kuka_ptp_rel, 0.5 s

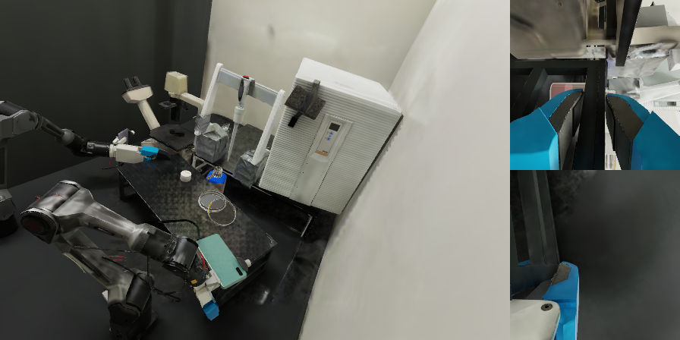R joints -68 51 -27 20 50 87, 122 -435 25, 28 -24 -93, -55 -83 5, 16. L joints 6 109 -53 63 -63 15, 490 37 146, 60 -80 -9, 3 -9 100, 23. Camera -244 -537 790, 81 21 -55, 40 -88 24

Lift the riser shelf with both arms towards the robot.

R: PTP_REL {A1 -1.70, A2 -1.27, A3 -4.39, A4 -0.95, A5 5.90, A6 0.70}
R: GRIP(0.0)
L: PTP_REL {A1 -0.11, A2 -3.57, A3 -1.47, A4 2.49, A5 1.97, A6 -5.49}
L: GRIP(0.0)
